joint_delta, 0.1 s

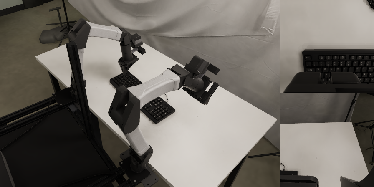R joints 0 73 71 -41 0 0, 337 -285 236, 73 0 -68, 0 -100 0, 74. L joints -8 99 75 -59 0 -9, 292 235 72, 13 -2 -99, 1 -100 3, 0. Camera -349 -748 986, 45 58 -68, 79 -61 0

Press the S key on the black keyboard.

L498536497502501498500
